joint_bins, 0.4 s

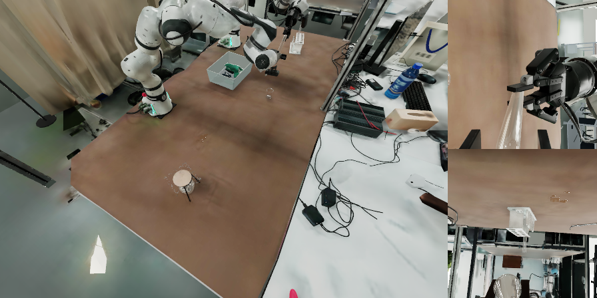R joints 1 37 36 -95 72 137 57, 583 11 279, -4 93 -36, -100 -7 -7, 18. L joints -12 11 -9 -114 -79 124 31, 570 136 336, 7 -91 -42, -4 -42 91, 49. Camera 857 -1136 850, -30 50 -81, 87 50 -1

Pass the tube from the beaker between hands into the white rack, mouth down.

128 128 128 128 128 128 128 0 128 128 128 128 128 128 128 143
